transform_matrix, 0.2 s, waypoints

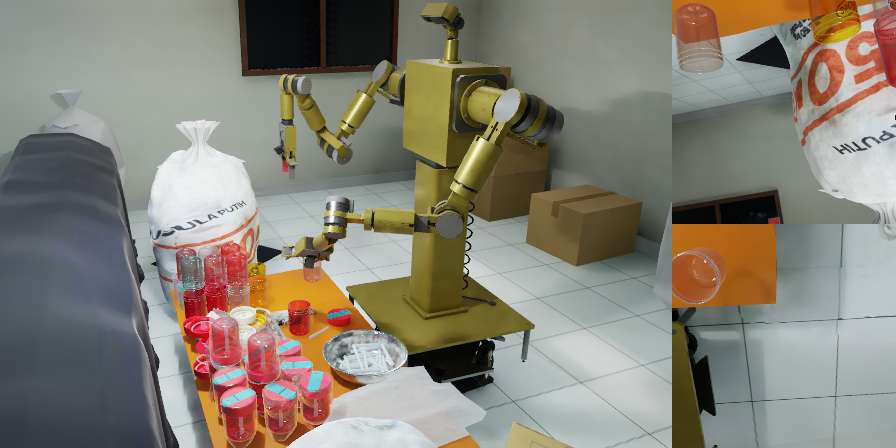R 410 -441 393, 0 -3 -100, -2 -100 3, 83. L 499 2 247, 3 -84 -55, 97 -10 20, 83. Camera 989 1675 997, -32 -88 -34, -94 34 0
right matrix: 1.000 -0.015 -0.002 0.410 -0.015 -0.999 -0.030 -0.441 -0.001 0.030 -1.000 0.393; gripper: 0.083
left matrix: 0.223 0.974 0.031 0.499 0.538 -0.097 -0.837 0.002 -0.813 0.204 -0.546 0.247; gripper: 0.083

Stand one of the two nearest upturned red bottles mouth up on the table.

right matrix: 1.000 -0.016 -0.001 0.409 -0.016 -0.999 -0.031 -0.441 -0.001 0.031 -1.000 0.393
left matrix: 0.048 0.996 0.074 0.501 0.510 0.040 -0.860 -0.023 -0.859 0.079 -0.506 0.229
